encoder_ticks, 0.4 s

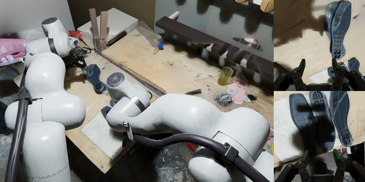R joints 55 27 -12 -108 -3 133 12, 474 107 106, 8 -11 -99, 58 -81 13, 66. L joints 5 45 5 -71 -10 109 -6, 717 389 129, -9 -12 -99, 36 -93 8, 71. Camera -29 80 1087, 55 -1 -83, -3 -100 0
2669,2355,1910,820,2018,3564,2183,66,2107,2566,2110,1241,1932,3293,1982,71

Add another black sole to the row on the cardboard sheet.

2606,2056,1877,505,2002,3674,2056,65,2043,2663,2101,1344,1941,3304,1900,71
